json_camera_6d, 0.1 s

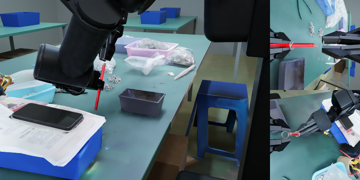R -103 -118 897, -17 98 -13, -69 -2 72, 19. L -122 -15 870, 30 18 94, 94 12 -32, 10. Camera 389, 0 -94 -35
{"right": {"position": [-0.103, -0.118, 0.897], "rotation": [-0.699, -0.216, -0.682, -0.695, -0.021, 0.719], "gripper": 0.019}, "left": {"position": [-0.122, -0.015, 0.870], "rotation": [0.169, -0.976, 0.138, 0.939, 0.118, -0.322], "gripper": 0.010}}

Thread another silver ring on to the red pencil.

{"right": {"position": [-0.102, -0.114, 0.893], "rotation": [-0.701, -0.213, -0.680, -0.694, -0.015, 0.720], "gripper": 0.007}, "left": {"position": [-0.122, -0.014, 0.870], "rotation": [0.169, -0.976, 0.138, 0.939, 0.117, -0.322], "gripper": 0.000}}
